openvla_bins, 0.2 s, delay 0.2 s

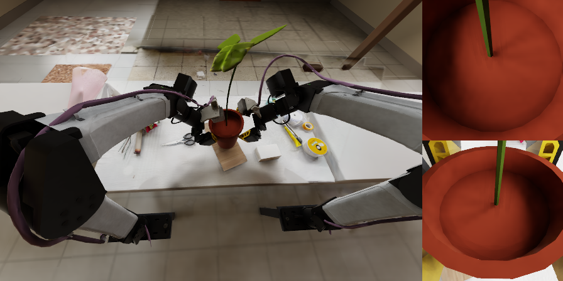R 110 -59 487, -78 32 54, -6 -90 44, 94. L 11 -46 499, 71 31 64, 5 88 -48, 94. Camera 971, 3 -45 -89

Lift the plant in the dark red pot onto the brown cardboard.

124 130 131 127 125 127 255 129 128 129 130 132 127 254
